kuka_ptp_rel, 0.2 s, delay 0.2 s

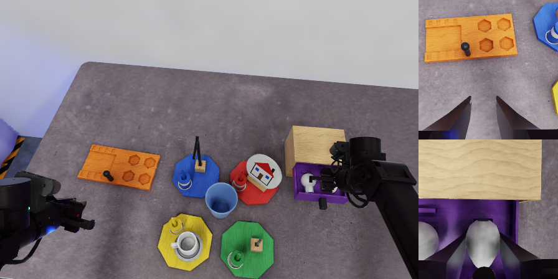R joints 0 115 94 -48 -1 -1, 467 -303 79, 33 1 -94, 2 -100 0, 34. L joints 6 67 63 -53 8 12, 296 314 199, 57 -8 -82, -14 -99 0, 25. Camera 152 -4 782, 51 7 -86, 12 -99 -1

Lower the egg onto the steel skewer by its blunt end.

R: PTP_REL {A1 0.06, A2 -2.32, A3 3.04, A4 -4.98, A5 -0.93, A6 2.17}
R: GRIP(23.3)
L: GRIP(25.7)
